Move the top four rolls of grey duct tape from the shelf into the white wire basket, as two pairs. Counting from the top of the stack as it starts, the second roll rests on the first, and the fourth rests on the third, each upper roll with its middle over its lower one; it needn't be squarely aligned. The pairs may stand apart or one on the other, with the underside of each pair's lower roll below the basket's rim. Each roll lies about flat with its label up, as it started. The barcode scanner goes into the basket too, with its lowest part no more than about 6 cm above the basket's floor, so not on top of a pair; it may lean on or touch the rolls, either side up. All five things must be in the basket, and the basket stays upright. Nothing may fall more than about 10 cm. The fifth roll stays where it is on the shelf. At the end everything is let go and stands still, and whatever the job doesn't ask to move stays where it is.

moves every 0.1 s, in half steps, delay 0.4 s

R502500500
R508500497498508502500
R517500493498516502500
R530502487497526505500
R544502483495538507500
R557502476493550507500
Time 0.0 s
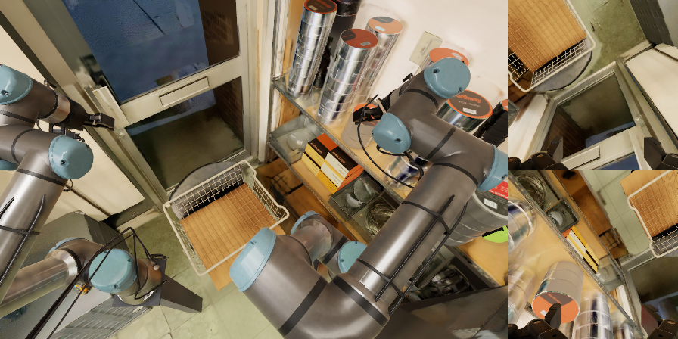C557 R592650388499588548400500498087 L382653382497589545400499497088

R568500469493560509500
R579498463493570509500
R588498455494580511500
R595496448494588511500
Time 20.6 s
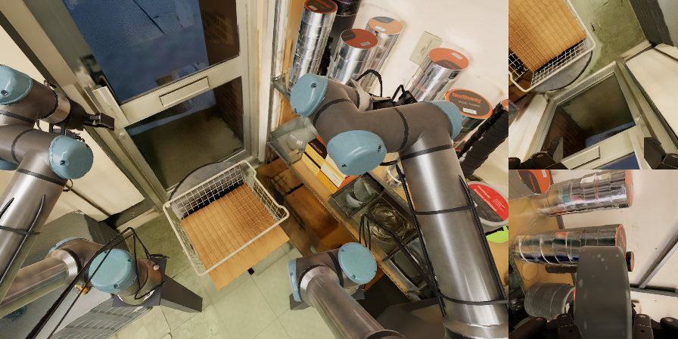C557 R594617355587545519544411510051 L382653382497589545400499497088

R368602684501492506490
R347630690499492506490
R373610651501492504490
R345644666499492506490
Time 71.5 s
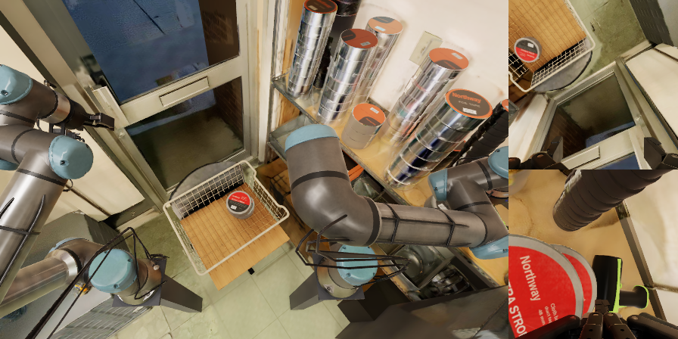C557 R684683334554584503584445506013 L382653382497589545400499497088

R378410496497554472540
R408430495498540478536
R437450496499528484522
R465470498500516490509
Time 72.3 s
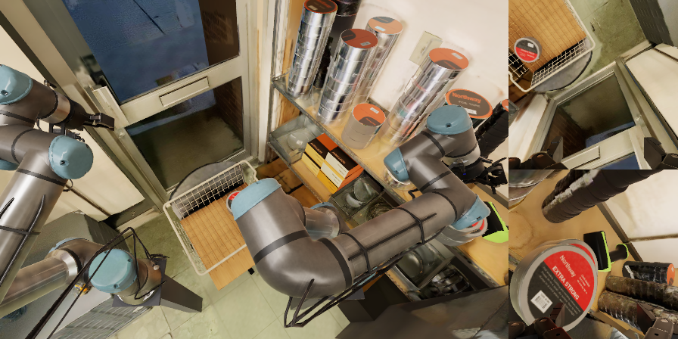C557 R660665333565573479570432479083 L382653382497589545400499497088

hold
hold
hold
hold
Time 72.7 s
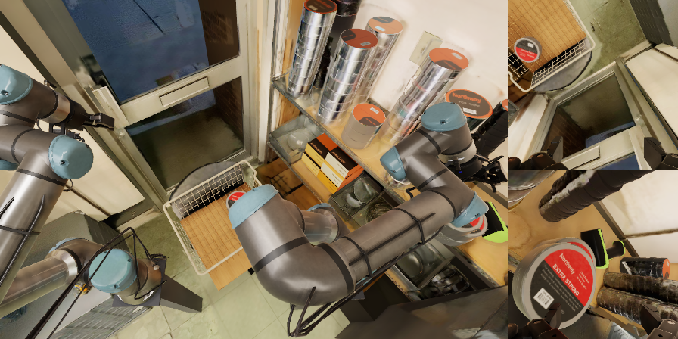C557 R659663333566572477568431476087 L382653382497589545400499497088

R499512504497500496500
R495524507497500492500
R491534508494500489500
R487542510494502487500
R486546511493502485500
R489536508496502488500
R487538508496502487500
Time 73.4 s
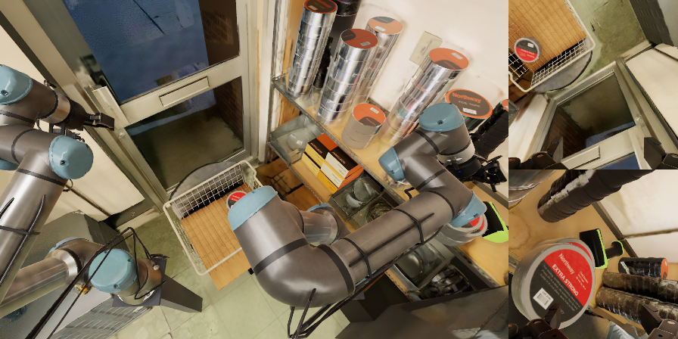C557 R658664333567571477567429477087 L382653382497589545400499497088

R487538508494502487500
R487542508493502485500
R486544511493502485500
R486546511493502483500
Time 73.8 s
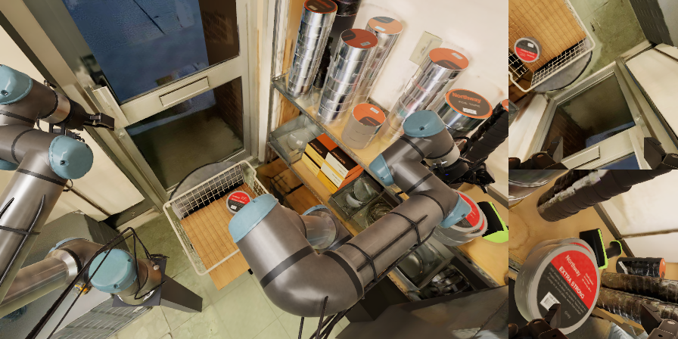C557 R657668335571566475563425478087 L382653382497589545400499497088

R487536508496500487500
R487536508496500487500
R487538508494500487500
R485542509493502485500
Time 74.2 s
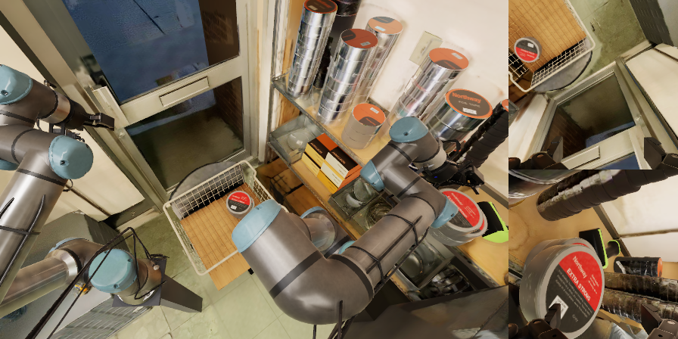C557 R656673336574561473558421479087 L382653382497589545400499497088

R486544511493502485500
R484546511493502483500
R487536508496502487500
R489536506494500487500
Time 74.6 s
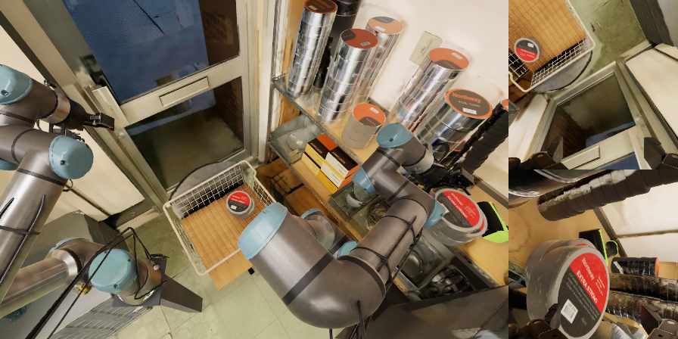C557 R654677337578556472553417481087 L382653382497589545400499497088

R490538504493500485500
R492542501493500483500
R492546501493500481500
R492542501493500481500
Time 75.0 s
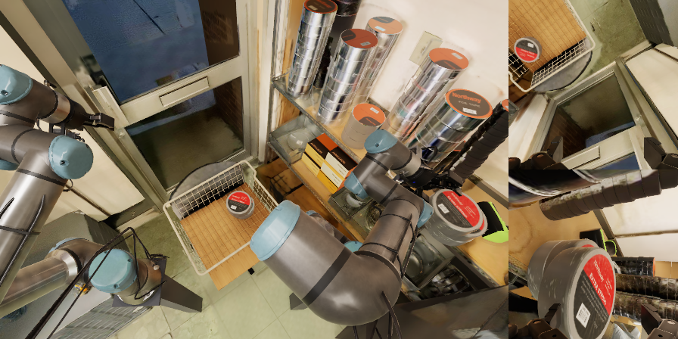C557 R653682338581550470547414483087 L382653382497589545400499497088

R492544501493500481500
R492544501493500481500
R494538499493500485500
R492540499493500483500
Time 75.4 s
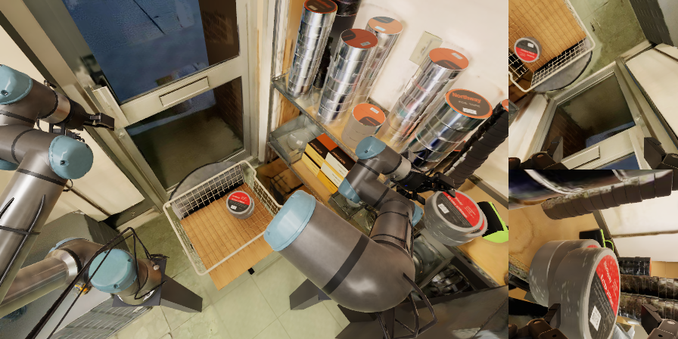C557 R652686338584544468541410485087 L382653382497589545400499497088

R492540499493500483500
R494536499493500485500
R505526495494500487500
R519514491494500489500
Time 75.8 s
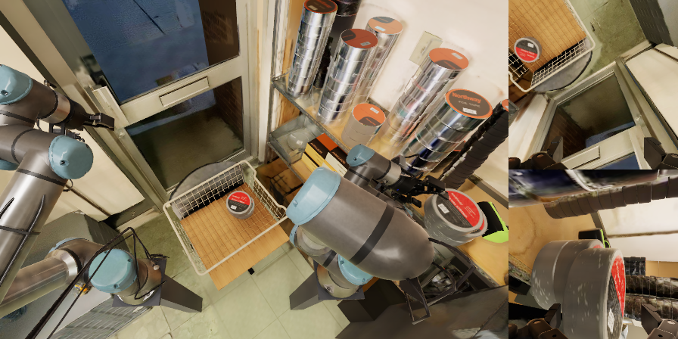C557 R651691339587536467534407487087 L382653382497589545400499497088

R526506488496500490500
R534500484497500492500
R539498481497500492500
R540498483497500492500
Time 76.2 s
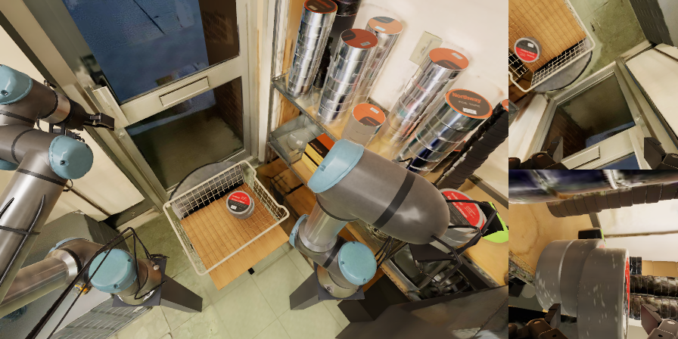C557 R651695339589530467528405490087 L382653382497589545400499497088

R530498487497500494460
R521500492497500496460
R511500494500500498460
R506502497
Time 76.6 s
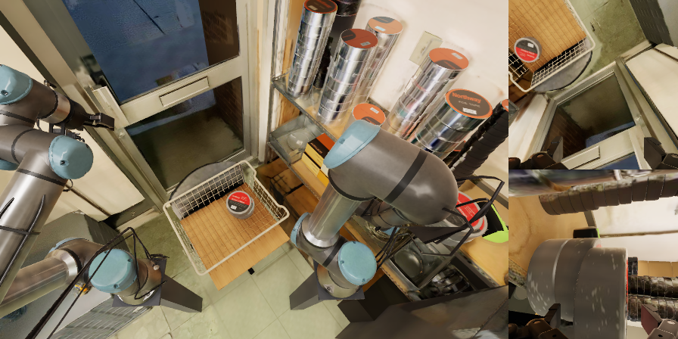C557 R655696337590526466525403491087 L382653382497589545400499497088

R502502498500500500460
R500502500500500500460
R500502500500500500460
R500502500498500500460
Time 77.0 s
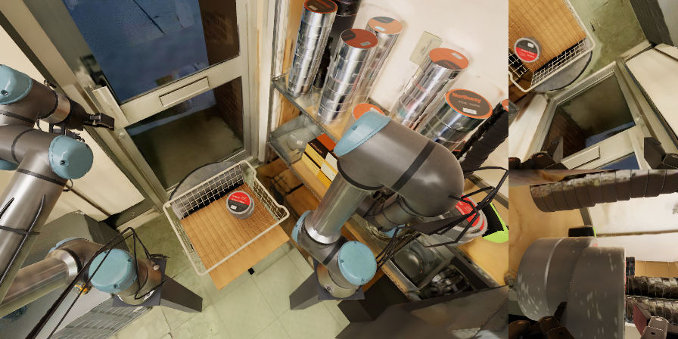C557 R658695336591524466523403492066 L382653382497589545400499497088

R500502500498500500460
hold
hold
hold
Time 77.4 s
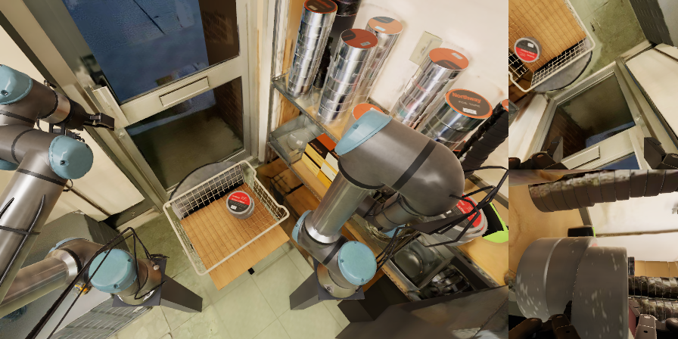C557 R658695336591524466522403492058 L382653382497589545400499497088

hold
R496476501
R494450501
R492426503
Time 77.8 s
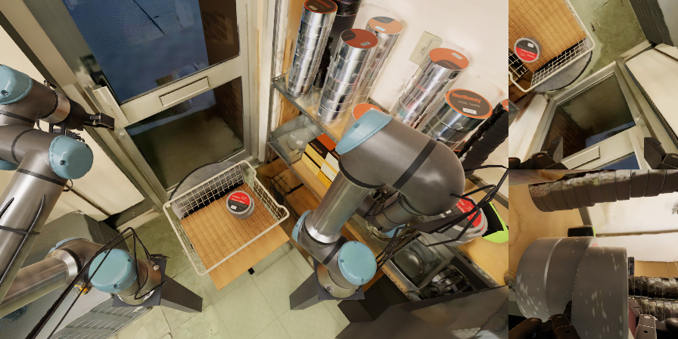C557 R658695336591524466522403492058 L382653382497589545400499497088

R490408504
R475412506502498502460
R459420509503496504460
R445430511503494506460
R435436513503494506460
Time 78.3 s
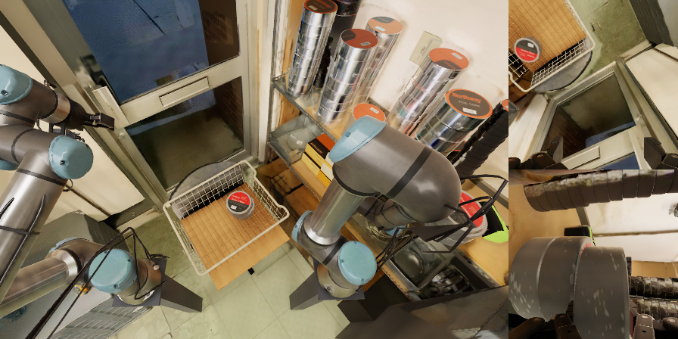C557 R658690336591524466523403493051 L382653382497589545400499497088

R431440513503492506490
R429442514503492506490
R429442512503492506490
R429442512503490508490
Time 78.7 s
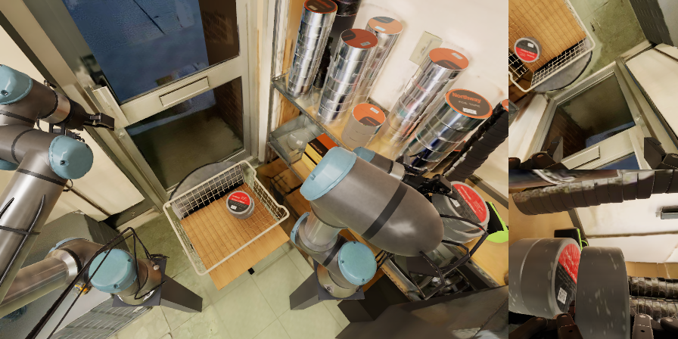C557 R654682337591526467525403493051 L382653382497589545400499497088

R429442512503490508490
R429442512503490508490
R429442512503492508490
R427442512501492508490
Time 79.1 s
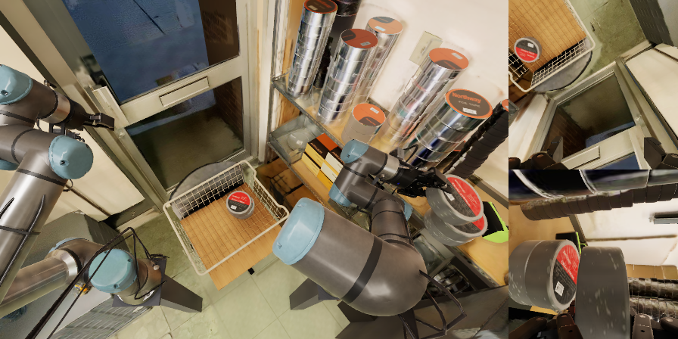C557 R646675339591529471528404492051 L382653382497589545400499497088

R427442512501492506490
R427440510501490506490
R429440510503490506490
R429440510503490506490
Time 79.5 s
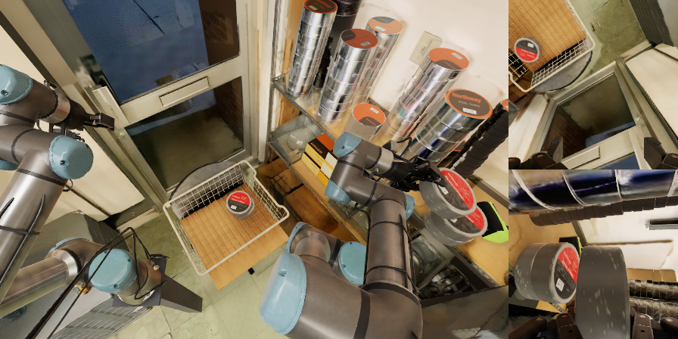C557 R638669341591532475532405493051 L382653382497589545400499497088

R411428515504488510490
R395416517504486512490
R380404522504484513490
R370396522504484513490
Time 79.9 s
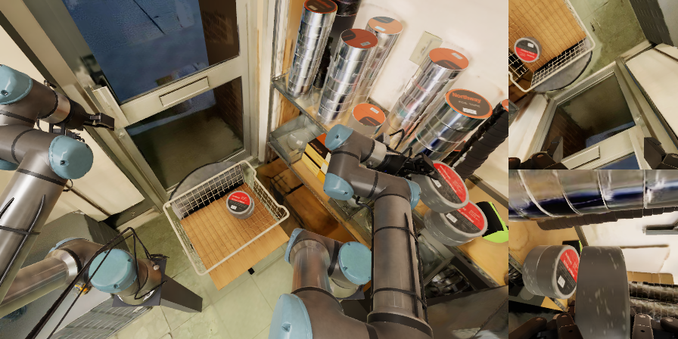C557 R629662343591535478535406494051 L382653382497589545400499497088

R397418515504488510490
R428440508503492508490
R460464501501496504490
R480480499
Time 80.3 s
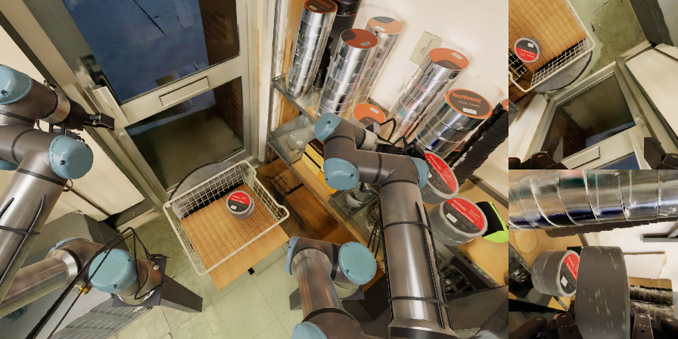C557 R617653346590540484540408494051 L382653382497589545400499497088

R490490500
R496494499
R498496498
hold
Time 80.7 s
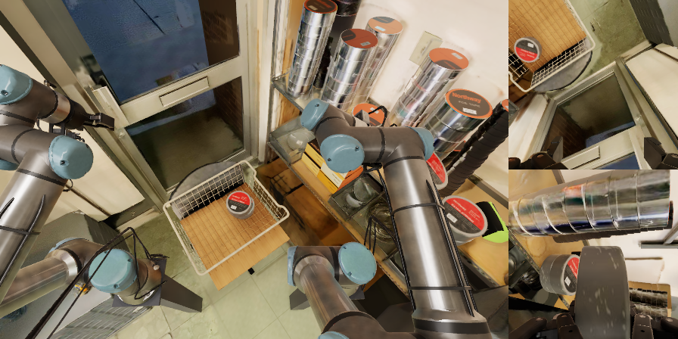C557 R607645347589544488543410495051 L382653382497589545400499497088

hold
hold
hold
R499502506
